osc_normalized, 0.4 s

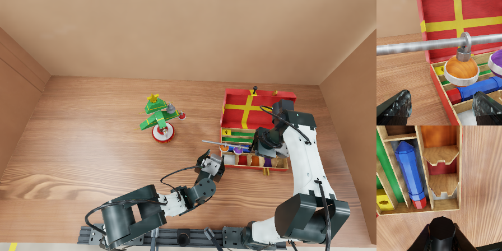R 308 -263 165, 2 22 -98, -99 15 1, 17. L 291 -117 130, 90 -40 -17, -40 -92 1, 48. Camera 54 -19 862, 45 2 -89, 3 -100 -1

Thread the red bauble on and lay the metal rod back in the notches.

[-0.055, -0.368, -0.001, 0.000, -0.006, 0.002, 0.72, 0.216, 0.147, -0.037, 0.004, 0.006, 0.436, -0.04]
